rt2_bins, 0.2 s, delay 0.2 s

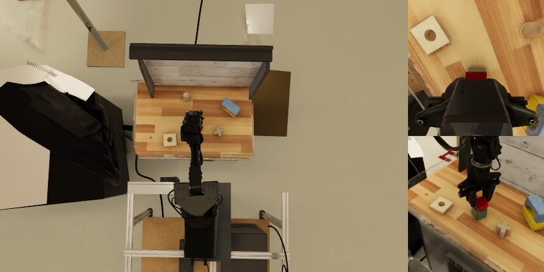R 260 17 59, 2 0 -100, 92 -40 2, 28. Camera 98 -7 1287, 11 0 -99, 2 -100 0

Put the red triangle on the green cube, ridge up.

0 128 128 128 128 128 128 166
